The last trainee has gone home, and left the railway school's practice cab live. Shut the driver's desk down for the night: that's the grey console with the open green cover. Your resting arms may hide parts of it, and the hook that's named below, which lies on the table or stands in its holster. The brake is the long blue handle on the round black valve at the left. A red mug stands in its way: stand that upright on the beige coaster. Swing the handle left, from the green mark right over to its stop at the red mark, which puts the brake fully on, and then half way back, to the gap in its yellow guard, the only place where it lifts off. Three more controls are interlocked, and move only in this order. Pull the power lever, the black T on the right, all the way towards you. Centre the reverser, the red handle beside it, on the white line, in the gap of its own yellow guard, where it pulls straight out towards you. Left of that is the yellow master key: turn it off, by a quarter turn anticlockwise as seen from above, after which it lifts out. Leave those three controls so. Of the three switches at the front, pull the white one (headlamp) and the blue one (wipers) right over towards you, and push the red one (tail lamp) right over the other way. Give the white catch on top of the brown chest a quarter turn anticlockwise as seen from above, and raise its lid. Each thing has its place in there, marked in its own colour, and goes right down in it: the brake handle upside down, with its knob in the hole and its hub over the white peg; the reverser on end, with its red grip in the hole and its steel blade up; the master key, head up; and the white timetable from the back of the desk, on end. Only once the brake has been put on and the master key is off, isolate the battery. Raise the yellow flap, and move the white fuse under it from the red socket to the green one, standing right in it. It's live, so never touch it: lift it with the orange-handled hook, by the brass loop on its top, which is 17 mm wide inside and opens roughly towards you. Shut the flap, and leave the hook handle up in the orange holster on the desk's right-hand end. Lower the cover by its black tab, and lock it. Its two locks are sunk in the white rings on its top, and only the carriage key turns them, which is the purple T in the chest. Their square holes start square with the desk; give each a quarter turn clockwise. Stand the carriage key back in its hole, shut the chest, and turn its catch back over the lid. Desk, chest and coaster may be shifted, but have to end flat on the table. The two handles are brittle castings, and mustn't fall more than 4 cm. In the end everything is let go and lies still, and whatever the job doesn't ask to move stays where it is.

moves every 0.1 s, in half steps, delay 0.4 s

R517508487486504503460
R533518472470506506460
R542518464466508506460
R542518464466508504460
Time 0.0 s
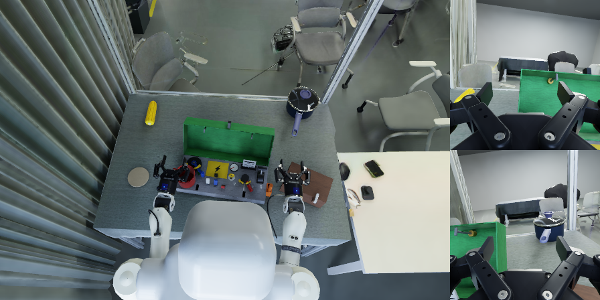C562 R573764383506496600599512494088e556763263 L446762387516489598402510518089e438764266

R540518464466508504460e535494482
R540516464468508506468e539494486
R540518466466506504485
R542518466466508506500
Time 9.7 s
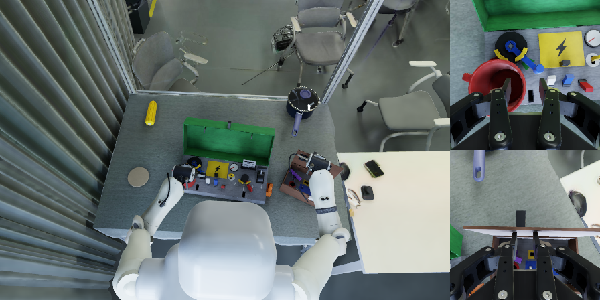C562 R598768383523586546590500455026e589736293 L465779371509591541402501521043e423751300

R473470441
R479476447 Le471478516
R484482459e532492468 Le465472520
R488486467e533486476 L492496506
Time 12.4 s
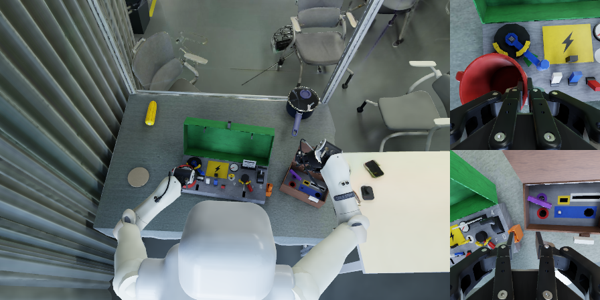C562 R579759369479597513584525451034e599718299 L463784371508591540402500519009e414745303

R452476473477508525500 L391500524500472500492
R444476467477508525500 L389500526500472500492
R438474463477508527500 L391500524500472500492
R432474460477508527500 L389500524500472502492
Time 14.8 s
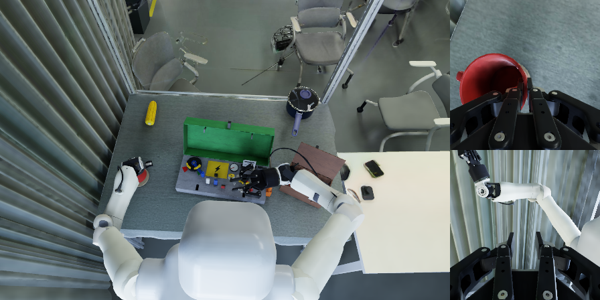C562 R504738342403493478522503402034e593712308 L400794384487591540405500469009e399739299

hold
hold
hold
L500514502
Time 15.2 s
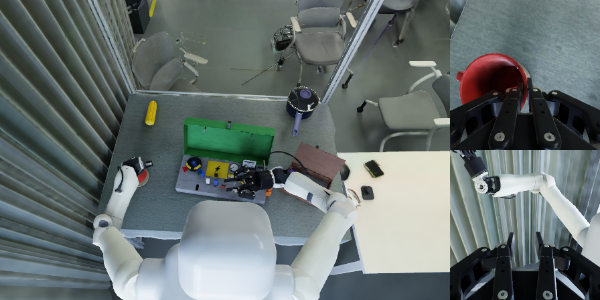C562 R500738341403485480521497402034e590714310 L400794384487591540405500469009e399739299

L498530502
L500530500
L502522498
L502516496
L502514492
L500512492496500500526
L500512492496500500526
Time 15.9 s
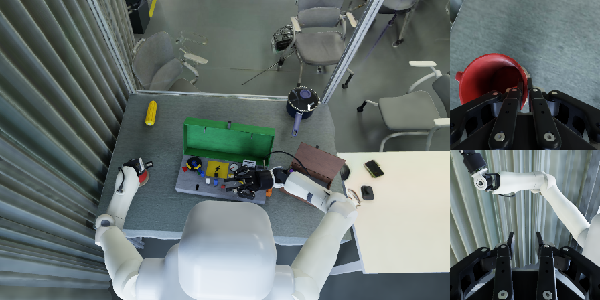C562 R500738342403486480521497402034e590714310 L400798385487590541405500469009e400739299

L502508496498500500520
L502504498
hold
hold
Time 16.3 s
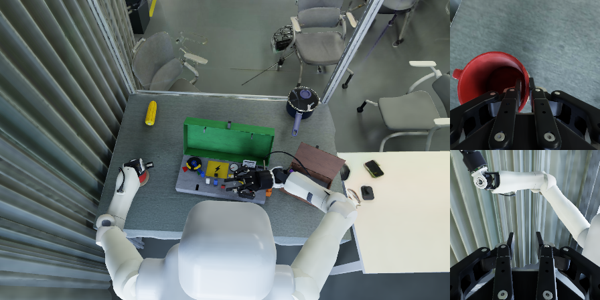C562 R500738342403486480521497402034e590714310 L400799385487591540405500469022e401740299

hold
L502462500
L506422498
L524418497508510502500
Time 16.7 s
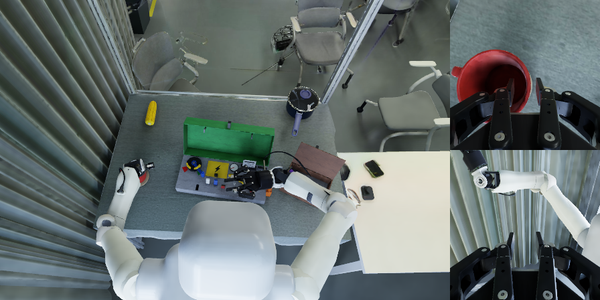C562 R500738342403486480520497402034e590714310 L400800385487591540405500469034e401740299

L544434490514518503500
L569456474514524503500
L582462470518528503500
L595470471516530503500
L599476475514530503500
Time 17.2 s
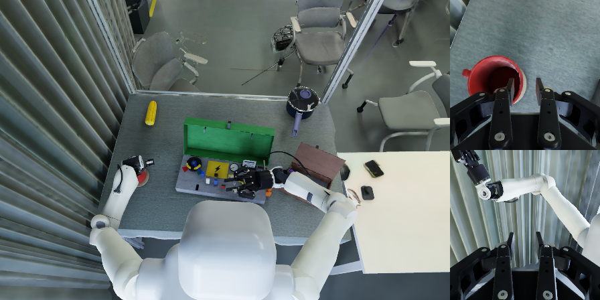C562 R500738342403486480520497402034e590714310 L404787384489590543404501473034e397738297

L605486486512526501500
L608494494510524499500e538528508
L612496502508524498500e549528517
L614498504508522498500
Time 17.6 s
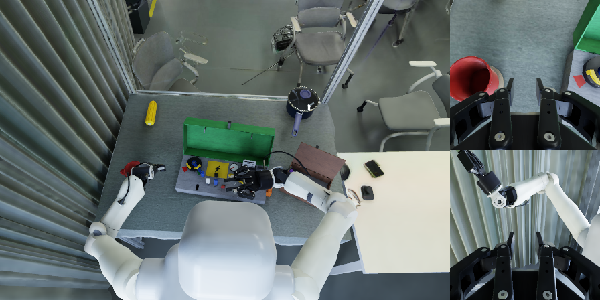C562 R500738342403486480520497402034e590714310 L422779379497584554400501493034e395740292

L614496506508522498500
L612496506508522498500
L599498507506520500500
L588500503506518500500
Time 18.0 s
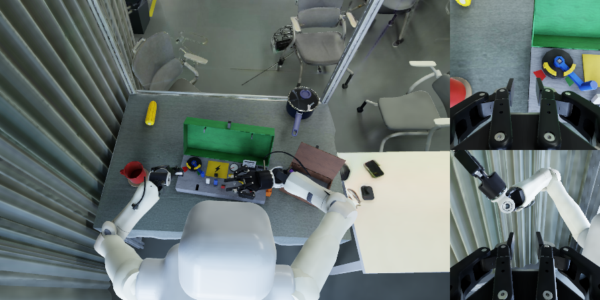C562 R500738342403486480520497402034e590714310 L443779377507580559401501510034e402744294

L570510504506514500500
L558524503504512500500
L532532502
L510534501
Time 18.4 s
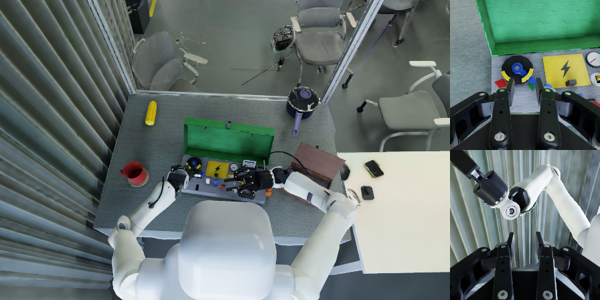C562 R500738342403486480520497402034e590714310 L465779378516578561403501525034e412747298

L500524500
L500508498
hold
hold
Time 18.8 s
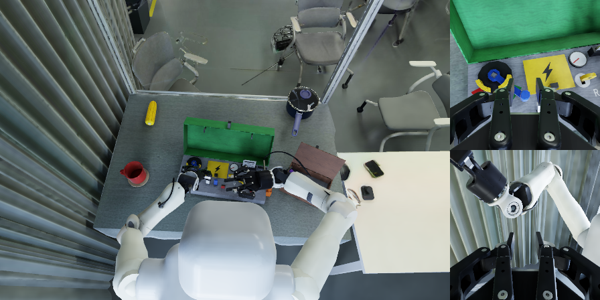C562 R500738342403486480520498402034e590714310 L474784379521576562405501531034e418749299

hold
L502520500
L500542500
L500556496
L500554496
L502532496498500500486
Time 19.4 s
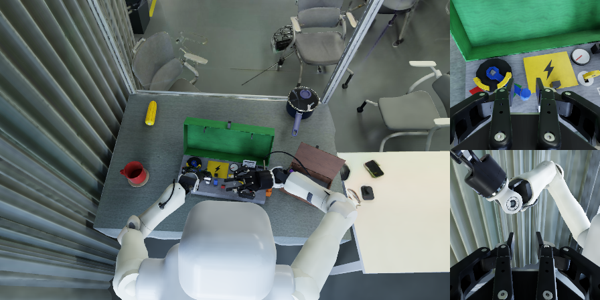C562 R500738342403486480520498402034e590714310 L474786379521576562405500531034e418750298

L502512496498498500486
L502500500500500500491
hold
hold
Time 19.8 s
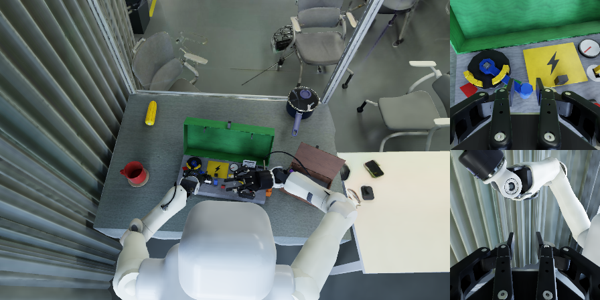C562 R500738342403486480520498402034e590714310 L474796379521576562405500531031e420752296

hold
hold
L477500489500492500500
L455500480500484500500
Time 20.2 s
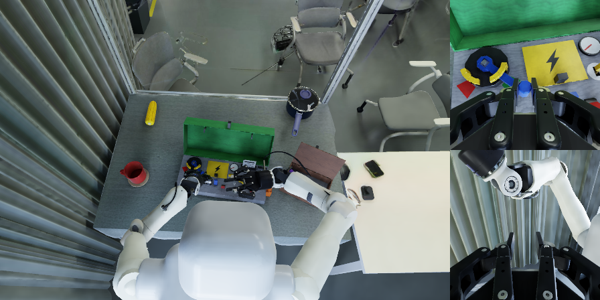C562 R500738342403486480520498402034e590714310 L474796378521576562405501531020e420752295

L441502481500480500500
L435502487500480500500
L434500498500484500500
L436500505500488500500
L441498515500492500500
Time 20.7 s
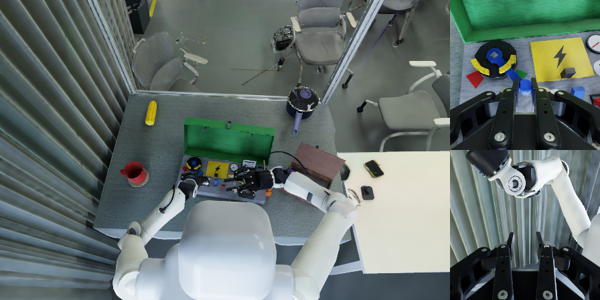C562 R500738342403486480520498402034e590714310 L469796376517576563403501525020e417753293

L443498523
L446498533
L450496539
L466496536
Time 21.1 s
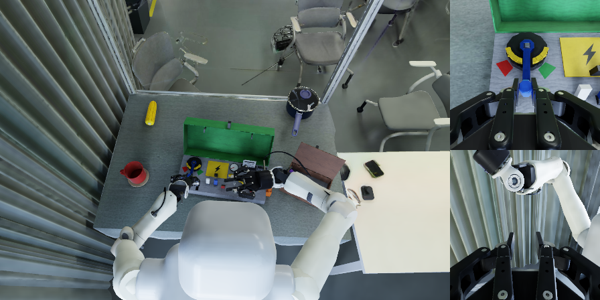C562 R500738342403486480520498402034e590714310 L457797376510576564401501515020e412752289

L476496529
L483496523
L485496521
L491496515
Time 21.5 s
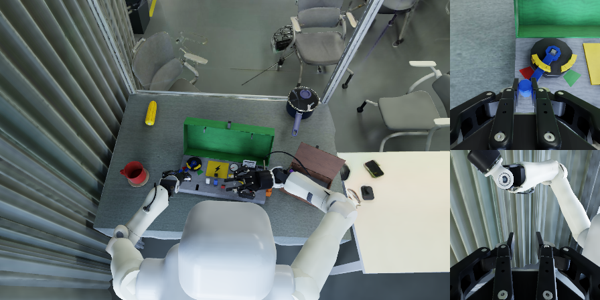C562 R500738342403486480520498402034e590714310 L447797382510577564401501514020e409750291

L494494508
L507494488
L520494467
L538502456e512522469
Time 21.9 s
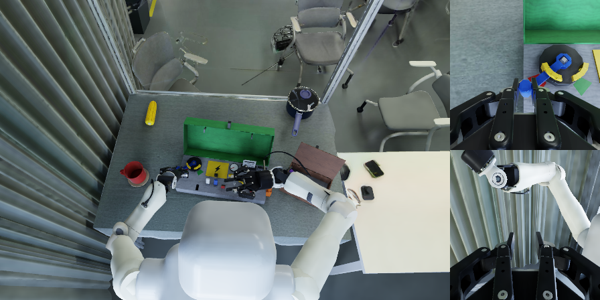C562 R500738342403486480520498402034e590714310 L445797385510577563401501515020e409749293

L544504460e519522475
L548502469
L547500477
L539498484
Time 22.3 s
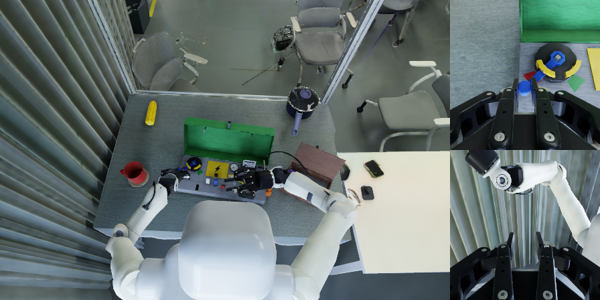C562 R500738342403486480520498402034e590714310 L447796382509576564401500514020e409750291

L535498488
L522500495502500500480
L510500497502500500480
L504498500500502498483
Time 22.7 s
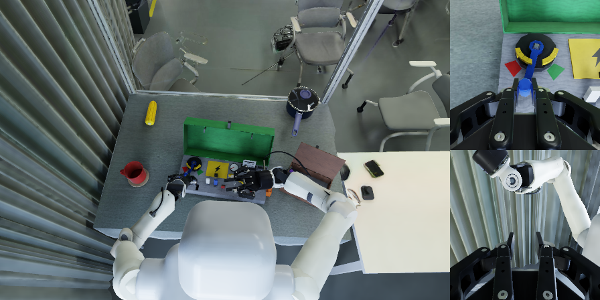C562 R500738342403486480520498402034e590714310 L456796376509576564401500513020e413753288

L504498500500502498483
L504498500500500498483
L506498500
L504498500
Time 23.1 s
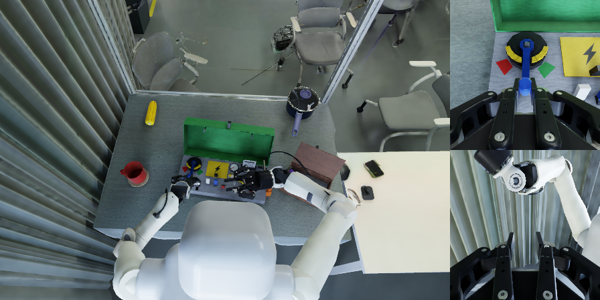C562 R500738342403486480520498402034e590714310 L459797375509576564401500513018e415754288

L504498500
L504498500
hold
L502474500
